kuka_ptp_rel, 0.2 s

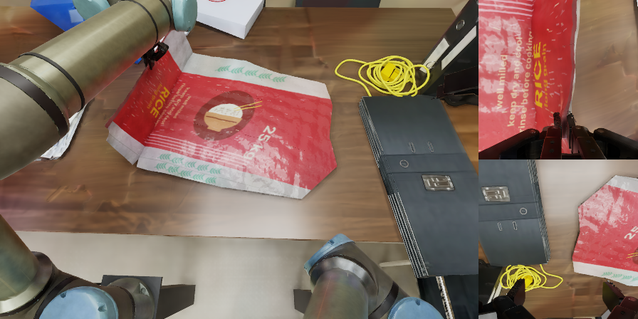R joints 44 -126 112 -96 -70 -41, 378 -371 401, 47 2 -88, 1 100 3, 88. L joints 74 -65 80 -103 -80 -2, 674 303 181, 2 19 -98, 23 96 18, 9. Camera 79 1 750, 43 3 -90, 3 -100 -2

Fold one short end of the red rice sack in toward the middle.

L: PTP_REL {A1 -7.83, A2 -0.15, A3 1.47, A4 2.71, A5 7.92, A6 -9.43}
L: GRIP(0.2)
